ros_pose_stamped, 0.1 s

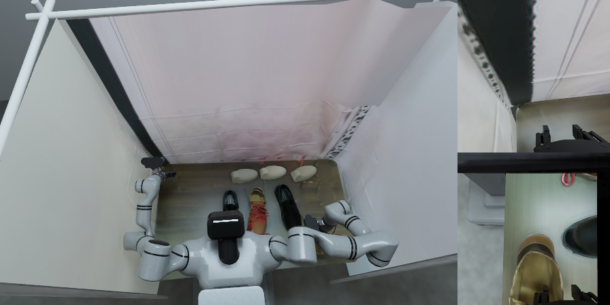R 101 -428 94, -9 0 -100, 100 2 -9, 40. L 470 280 152, 55 -9 -83, -15 -99 1, 42. Camera -141 -5 1459, 47 -2 -88, -8 -100 -2
right_pose: {position: {x: 0.1013, y: -0.4277, z: 0.0935}, orientation: {x: -0.699, y: -0.714, z: 0.030, w: 0.032}}
right_gripper: {position: 0.0402}
left_pose: {position: {x: 0.4702, y: 0.2802, z: 0.1516}, orientation: {x: 0.955, y: -0.070, z: 0.288, w: 0.025}}
left_gripper: {position: 0.0416}

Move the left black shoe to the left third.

right_pose: {position: {x: 0.1043, y: -0.4286, z: 0.1233}, orientation: {x: -0.717, y: -0.695, z: 0.038, w: 0.032}}
right_gripper: {position: 0.0410}
left_pose: {position: {x: 0.4699, y: 0.2799, z: 0.1513}, orientation: {x: 0.955, y: -0.070, z: 0.287, w: 0.025}}
left_gripper: {position: 0.0409}
